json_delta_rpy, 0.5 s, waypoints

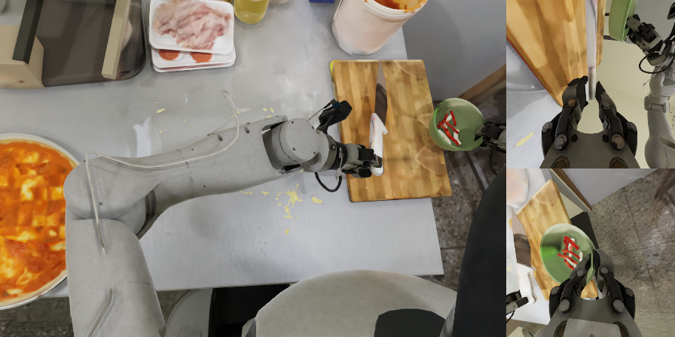R 421 -450 81, 56 8 -83, -32 -90 -30, 3. L 350 -186 79, -1 -89 -46, -1 -46 89, 12. Camera 144 189 831, 25 -14 -96, -5 -99 13

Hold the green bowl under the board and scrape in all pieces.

{"right": {"position": {"x": 7.6, "y": 62.8, "z": 0.3}, "rotation": {"roll": 0.0, "pitch": 0.0, "yaw": 7.3}, "grip": 0.00}, "left": {"position": {"x": 3.3, "y": 7.0, "z": -28.2}, "rotation": {"roll": -1.5, "pitch": 0.4, "yaw": 1.5}, "grip": 0.00}}
